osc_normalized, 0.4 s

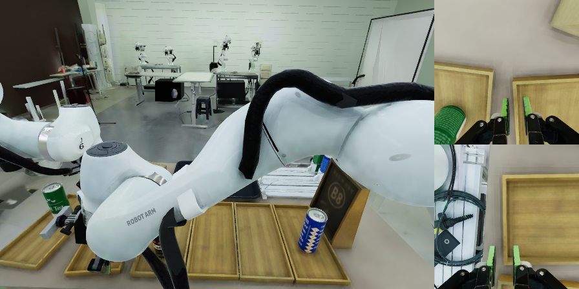R 234 259 47, -2 20 -98, 100 9 -1, 23. L 468 396 46, 0 0 -100, 10 -100 0, 23. Camera -85 -19 558, 90 1 -44, 2 -100 2

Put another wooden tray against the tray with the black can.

[-0.002, 0.002, -0.115, -0.004, -0.006, 0.006, 1.00, -0.001, 0.000, -0.116, -0.005, 0.004, -0.002, 1.00]
